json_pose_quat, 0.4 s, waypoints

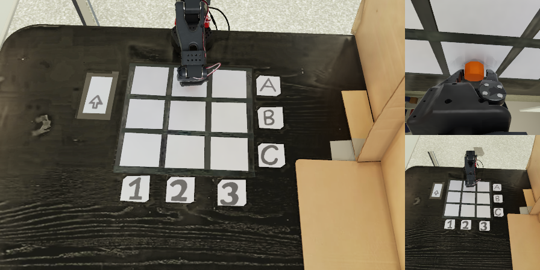R 124 13 17, -57 -7 -82, 15 -99 -2, 34. Camera 767 82 803, -52 -2 -85, -10 99 3
{"arm": {"position": [0.124, 0.013, 0.017], "rotation": [0.013, 0.950, 0.077, -0.304], "gripper": 0.034}}

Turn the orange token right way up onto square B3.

{"arm": {"position": [0.123, 0.020, 0.017], "rotation": [0.020, 0.948, 0.099, -0.301], "gripper": 0.046}}
